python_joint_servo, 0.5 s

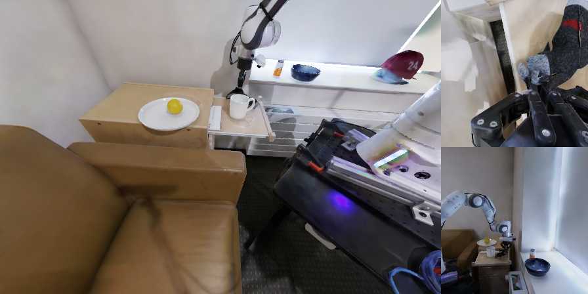R joints -15 45 8 -100 -7 145 -36, 652 -79 72, 0 3 -100, -52 85 2, 11. Camera 160 571 421, 48 -51 -72, -69 -72 6
arm.servo_j([-0.254, 0.794, 0.132, -1.750, -0.118, 2.530, -0.633])
arm.gripper.move(0.011)

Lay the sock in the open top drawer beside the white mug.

arm.servo_j([-0.227, 0.844, 0.107, -1.722, -0.147, 2.559, -0.621])
arm.gripper.move(0.000)
